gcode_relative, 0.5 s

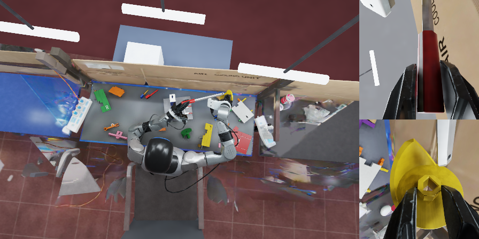R 366 -286 250, 69 -22 -70, 73 13 68, 21. L 314 -78 243, 67 -67 33, 62 26 -74, 19. Camera 55 -72 1270, 15 2 -99, 15 -99 0

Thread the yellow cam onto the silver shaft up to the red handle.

T1 G91 G1 X11.8 Y3.9 Z0.5 A-6.2 B0.5 C2.5 S0.0
T2 G91 G1 X0.1 Y0.8 Z-0.3 A0.0 B0.0 C0.0 S0.0
